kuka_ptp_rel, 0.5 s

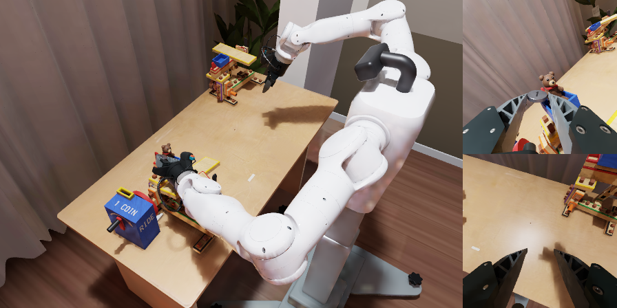R joints 23 -25 -31 -103 120 53 -25, 479 -260 212, 36 13 -93, 34 -94 0, 48. L joints 49 -8 -20 -104 -45 -10 10, 536 300 233, 92 -35 -21, -40 -75 -52, 35. Camera -79 816 1036, 39 -58 -71, -83 -56 0

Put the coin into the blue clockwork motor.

R: GRIP(48.7)
L: PTP_REL {A1 -7.56, A2 -2.36, A3 6.61, A4 -0.10, A5 1.12, A6 1.15, A7 -0.56}
L: GRIP(0.0)
